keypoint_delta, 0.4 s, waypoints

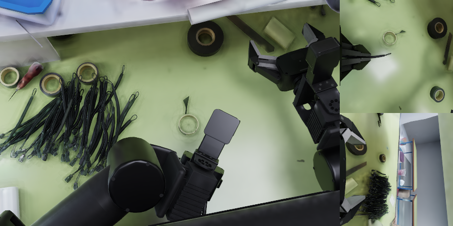R 205 771 343, -31 28 91, 95 2 32, 107. L 64 842 90, 16 94 30, 89 0 -46, 4. Camera 905, 0 97 23, 100 0 0

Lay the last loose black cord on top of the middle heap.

L349495551486500509492499501
